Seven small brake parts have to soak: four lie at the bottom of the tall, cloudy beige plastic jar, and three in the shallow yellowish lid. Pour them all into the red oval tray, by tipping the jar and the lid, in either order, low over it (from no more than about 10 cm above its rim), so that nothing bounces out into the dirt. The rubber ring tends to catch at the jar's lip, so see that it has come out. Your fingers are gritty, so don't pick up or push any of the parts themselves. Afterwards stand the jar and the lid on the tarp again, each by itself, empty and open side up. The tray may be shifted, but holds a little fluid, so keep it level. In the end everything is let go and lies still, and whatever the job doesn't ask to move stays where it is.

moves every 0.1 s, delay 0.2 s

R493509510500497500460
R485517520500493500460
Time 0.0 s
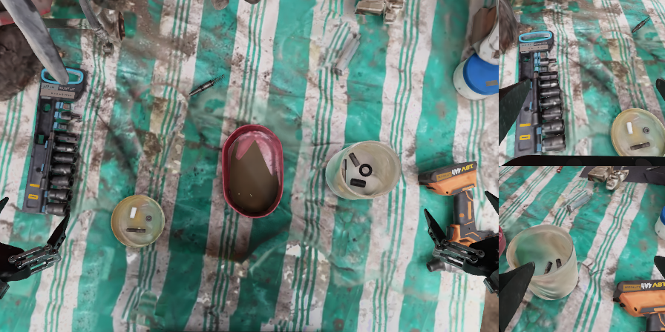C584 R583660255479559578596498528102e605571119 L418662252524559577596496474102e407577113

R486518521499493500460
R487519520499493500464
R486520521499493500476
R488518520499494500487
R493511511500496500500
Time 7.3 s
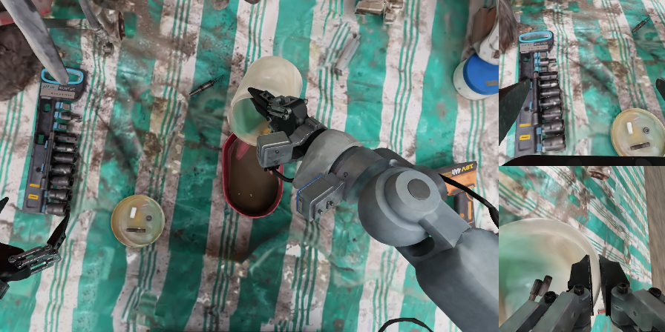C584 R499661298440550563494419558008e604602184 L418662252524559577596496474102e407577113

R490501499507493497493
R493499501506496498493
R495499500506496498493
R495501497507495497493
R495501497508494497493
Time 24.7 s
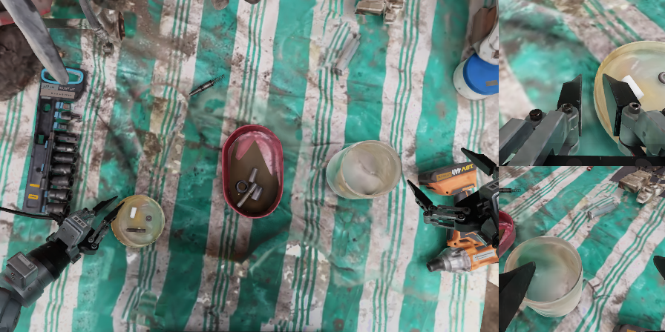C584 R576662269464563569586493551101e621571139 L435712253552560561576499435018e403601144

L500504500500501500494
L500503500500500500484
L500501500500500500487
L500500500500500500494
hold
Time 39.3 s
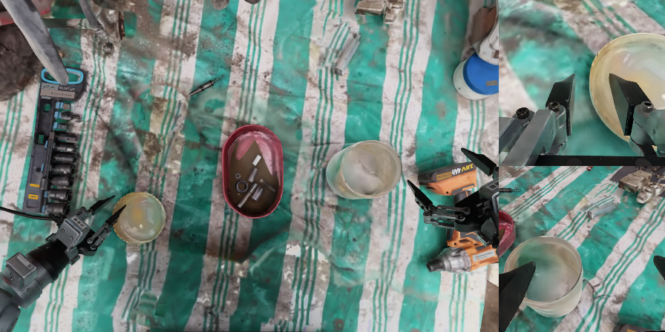C584 R576662269464563569586493551101e621571139 L433707252552561560576499435029e386589150

L483448483500501499540
L479451481500501500540
L488472487500501500531
L500491495500501500519
L502499499500500500506
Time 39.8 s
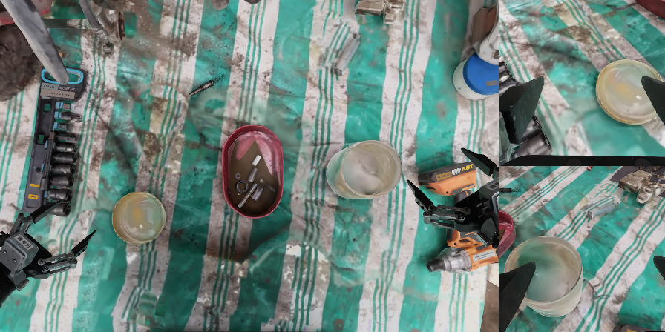C584 R576662269464563569586493551101e621571139 L424684246552560560576499435095e374569144

hold
hold
hold
hold
hold
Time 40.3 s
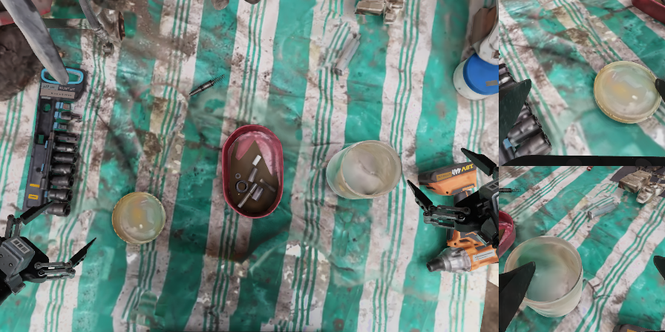C584 R576662269464563569586493551101e621571139 L424684246553560560576499435101e374567144

hold
hold
hold
hold
hold
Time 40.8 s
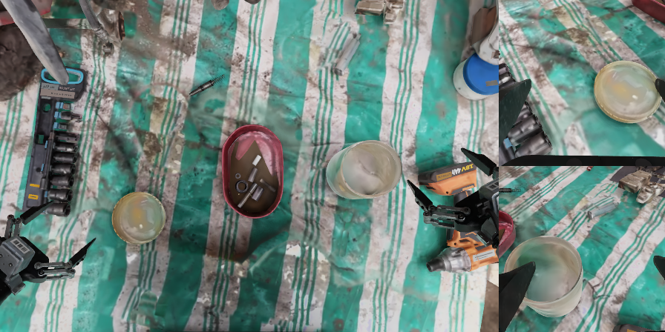C584 R576662269464563569586493551101e621571139 L424684246553560560576499435101e374567144

hold
hold
hold
hold
hold
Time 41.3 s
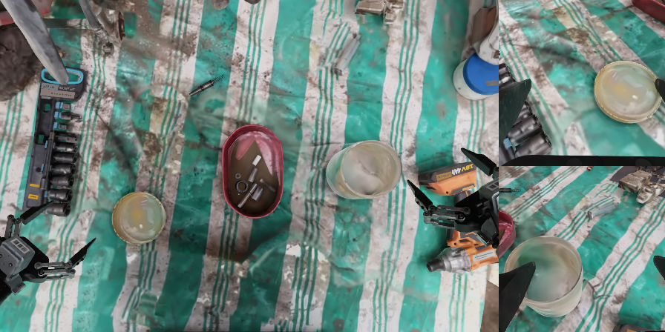C584 R576662269464563569586493551101e621571139 L424684246553560560576499435101e374567144

done
